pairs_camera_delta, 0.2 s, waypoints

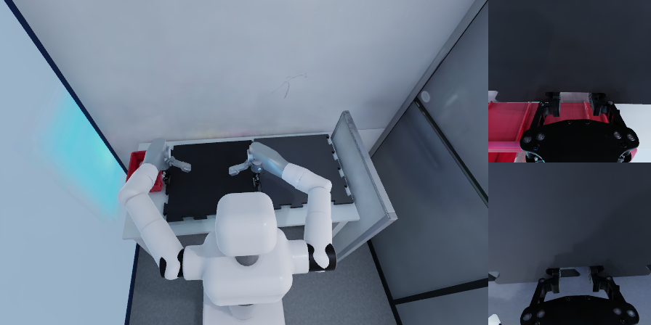R 65 102 1384, 2 54 84, -9 -84 54, 36. L -423 92 1402, -12 55 83, 9 83 -54, 36. Camera 1246, 1 -56 -83

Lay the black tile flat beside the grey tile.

R: position x=+4 y=-7 z=+3 rotation rx=+0.1 ry=-0.2 rz=-0.4 grip=+34 | L: position x=+4 y=-5 z=+4 rotation rx=+0.4 ry=+0.0 rz=-0.1 grip=+34
